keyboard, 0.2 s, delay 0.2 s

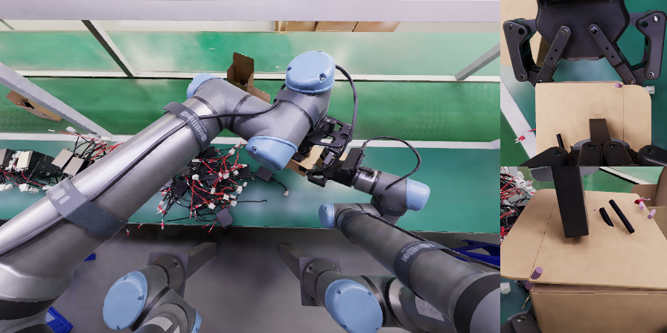R 198 555 223, -75 42 51, 56 0 83, 75. L 180 487 217, 29 96 -4, -55 13 -82, 0. Camera 748, -1 94 34, 100 1 0

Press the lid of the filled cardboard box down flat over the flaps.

R> x40 L> f1 x1
